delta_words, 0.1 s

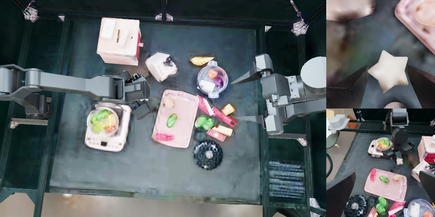R 191 561 132, -82 56 -6, -6 1 100, 86. L -88 876 222, 34 92 20, 51 0 -86, 49. Camera 925, 0 98 19, 100 0 0

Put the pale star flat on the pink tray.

R right 0 tipaway 0 open 1 L left 3 up 15 near 2 tipaway 0 close 5
